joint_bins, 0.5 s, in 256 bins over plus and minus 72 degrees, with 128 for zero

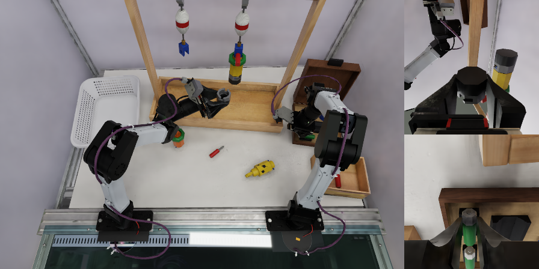R joints -13 111 79 -58 -10 -92, 343 -386 35, 3 17 -98, 98 -17 0, 18. L joints -32 105 56 64 38 -10, 371 -49 243, 33 -92 20, 94 34 -1, 47. Camera -180 3 948, 50 2 -87, 0 -100 -2

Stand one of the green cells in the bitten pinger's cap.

132 115 142 99 126 137 13 128 128 128 128 128 128 92
